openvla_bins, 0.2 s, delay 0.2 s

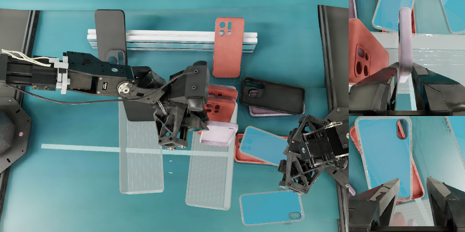R 249 99 681, -2 27 96, -38 89 -26, 28. L 62 16 648, 71 38 60, -14 90 -40, 12. Camera 790, -2 -28 -96

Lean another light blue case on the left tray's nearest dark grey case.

128 128 128 128 128 127 108 128 128 127 128 128 128 0
